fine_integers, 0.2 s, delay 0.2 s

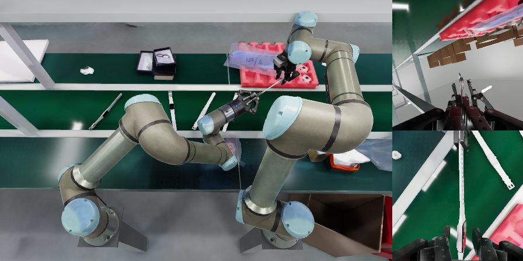R 627 -420 236, 0 0 -100, 82 57 0, 35. L 543 -309 226, 58 -82 -1, 79 55 27, 4. Camera -161 -36 1083, 51 1 -86, 1 -100 -1
62675,-42047,23625,-14485,-27837,-35,3473,54282,-30940,22584,9265,13067,-5286,362

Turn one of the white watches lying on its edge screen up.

62891,-42351,23644,-14395,-27883,-34,6378,54337,-30894,22766,13714,7740,1601,3
